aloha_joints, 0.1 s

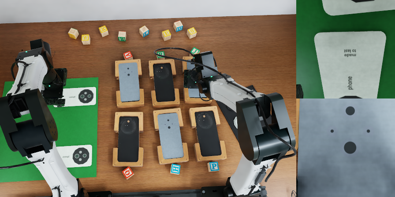R joints 11 111 61 -9 9 12, 440 -185 39, 53 -5 -84, -6 -100 2, 76. L joints 13 122 92 -60 1 -78, 389 337 49, -2 -1 -100, 100 2 -2, 91. Camera 17 32 916, 36 -2 -93, -4 -100 0
[0.219, 2.132, 1.600, -1.047, 0.010, -1.354, 0.90, 0.199, 1.937, 1.066, -0.151, 0.152, 0.204, 0.75]

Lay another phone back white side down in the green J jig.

[0.219, 2.132, 1.600, -1.047, 0.010, -1.354, 0.89, 0.199, 1.937, 1.066, -0.151, 0.153, 0.204, 0.87]
